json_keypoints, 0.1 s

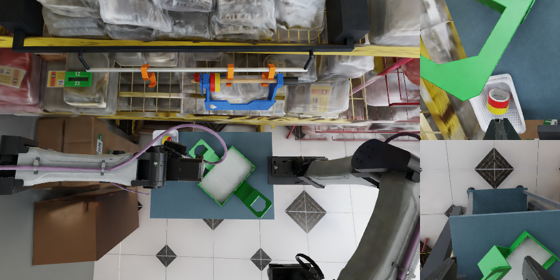R -252 -166 235, -19 11 -98, 2 99 11, 43. L 42 111 97, 28 -5 -96, -92 27 -28, 0. Camera 0 -4 775, 13 2 -99, 1 -100 -2
{"right": {"points": [-229.9, -179.4, 352.1, -253.0, -197.1, 231.5, -251.7, -134.5, 238.5]}, "left": {"points": [8.1, 117.5, 211.6, 32.4, 113.7, 93.7, 50.8, 108.3, 99.4]}}

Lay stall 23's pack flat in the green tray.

{"right": {"points": [-230.1, -179.2, 352.2, -253.1, -197.7, 231.5, -251.7, -133.8, 238.6]}, "left": {"points": [65.6, 173.7, 225.1, 60.1, 182.2, 105.2, 80.1, 182.9, 106.0]}}
